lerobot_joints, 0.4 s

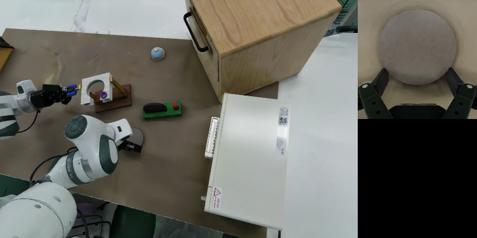R joints -34 -3 62 -149 1 149 35, 395 -172 7, 5 -1 -100, -10 -100 1, 86. L joints -18 17 4 -134 -120 103 61, 558 79 145, 38 -93 2, 4 3 100, 15. Camera 296 -560 810, 29 24 -93, 21 -96 -18
{"right_j1.pos": -34.0, "right_j2.pos": -2.8, "right_j3.pos": 62.3, "right_j4.pos": -148.7, "right_j5.pos": 1.1, "right_j6.pos": 149.2, "right_j7.pos": 34.6, "right_grip.pos": 98, "left_j1.pos": -18.3, "left_j2.pos": 16.6, "left_j3.pos": 4.5, "left_j4.pos": -134.5, "left_j5.pos": -120.2, "left_j6.pos": 102.8, "left_j7.pos": 61.0, "left_grip.pos": 18}

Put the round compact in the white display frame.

{"right_j1.pos": -34.8, "right_j2.pos": 1.4, "right_j3.pos": 62.4, "right_j4.pos": -147.1, "right_j5.pos": -4.1, "right_j6.pos": 149.1, "right_j7.pos": 39.0, "right_grip.pos": 97, "left_j1.pos": -18.3, "left_j2.pos": 16.6, "left_j3.pos": 4.5, "left_j4.pos": -134.5, "left_j5.pos": -120.2, "left_j6.pos": 102.8, "left_j7.pos": 61.0, "left_grip.pos": 0}
